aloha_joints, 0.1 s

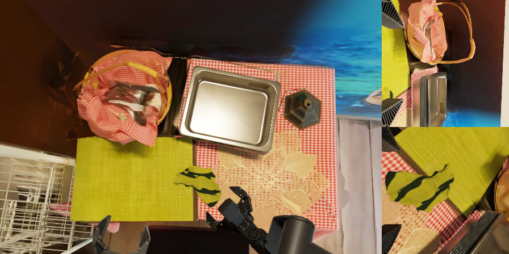R joints -25 -53 51 -134 -72 58 -29, 334 -52 89, 38 45 -81, 77 -64 0, 108. L joints 72 11 7 -149 9 -3 -5, 268 216 222, 96 -17 -24, -18 -98 1, 108. Camera 376 40 1131, 18 2 -98, 8 -100 -1
[1.264, 0.190, 0.118, -2.600, 0.150, -0.061, -0.081, 1.00, -0.442, -0.917, 0.891, -2.339, -1.262, 1.007, -0.503, 1.00]

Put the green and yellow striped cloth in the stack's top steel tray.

[1.264, 0.190, 0.118, -2.600, 0.150, -0.061, -0.081, 1.00, -0.447, -0.921, 0.901, -2.336, -1.260, 1.002, -0.504, 1.00]
